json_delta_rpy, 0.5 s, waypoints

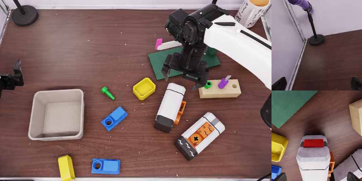R 325 -147 106, -16 6 -99, -37 -93 0, 87. L 376 425 141, 97 11 -22, 6 -97 -22, 94. Camera 3 0 723, 43 0 -90, 0 -100 0

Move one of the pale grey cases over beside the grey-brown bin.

{"right": {"position": {"x": 4.2, "y": 13.4, "z": -32.5}, "rotation": {"roll": 1.3, "pitch": -2.0, "yaw": -0.1}}}
